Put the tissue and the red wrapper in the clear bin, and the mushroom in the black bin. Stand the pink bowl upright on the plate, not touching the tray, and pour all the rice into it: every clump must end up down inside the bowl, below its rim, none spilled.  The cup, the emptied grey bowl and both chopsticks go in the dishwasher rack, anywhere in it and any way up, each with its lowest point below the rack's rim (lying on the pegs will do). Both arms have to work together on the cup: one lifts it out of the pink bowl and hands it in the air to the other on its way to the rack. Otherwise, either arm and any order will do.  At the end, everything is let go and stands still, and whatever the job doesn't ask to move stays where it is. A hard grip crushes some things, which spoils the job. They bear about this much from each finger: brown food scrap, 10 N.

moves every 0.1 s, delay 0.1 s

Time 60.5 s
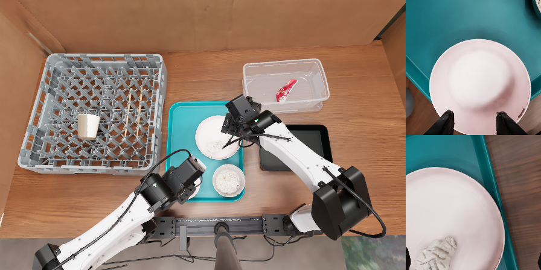C571 R526699319493594534595517475086 L479695273508595529572515432031

R481495484504497507500 L501513488501498503500
R481494487504497507500 L501513490501498503500
R480495484504496507500 L501514489501499503500
R482495487504497506500 L500514490501499503500
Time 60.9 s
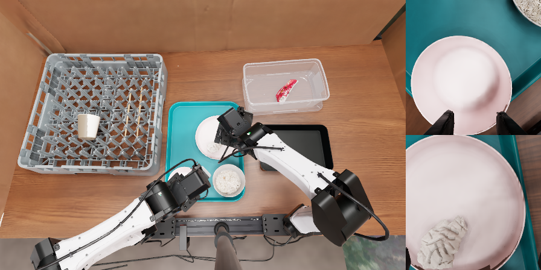C571 R520703314489593534596519478086 L481696269509595530570516431031

R485493489504497506500 L498513492501499503500
R489489495504499506500 L497512494501499503500
R491488496504499505500 L497511495501499503500
R491488497504499505500 L497511495501499503500
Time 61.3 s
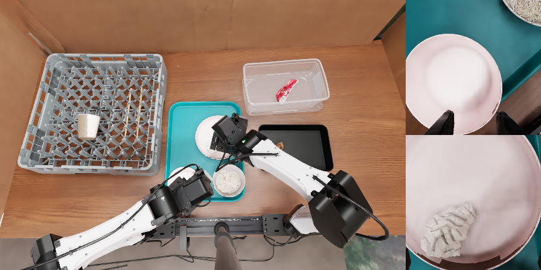C571 R516706309486593534596521482086 L483697267509595531569516430031

R490489496504498505500 L497512495501499503500
R491489496504498505500 L497512495501499504500
R491490496504498505500 L497512495501499504500
R491490496504498505500 L497512495501499504500
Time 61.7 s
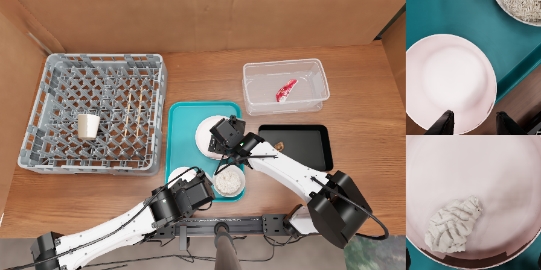C571 R514707308485593534596522483086 L484697265510594532568517429031

R493488498504499505500 L496512497500499504500
R495487499504500505500 L495512498500498504500
R496486501504500505500 L494512498500499504500
R496485501504500504500 L494512498500499504500
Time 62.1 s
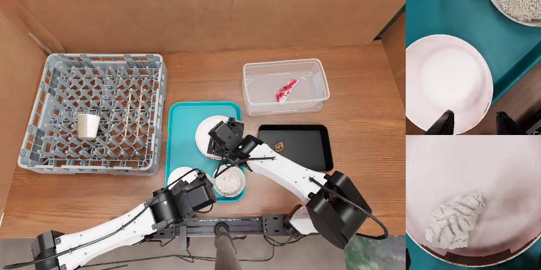C571 R513708307484593534596522484086 L484697265510594532568517429031

R496485502504499504500 L494512499500499504500
R496485502504499504500 L495512499500499504500
R496485502504499504500 L494512498500499504500
R496485502504499504500 L494512498500499504500
R496484502504499504500 L494512498500499504500
R496487502503499504500 L494512498500499504500
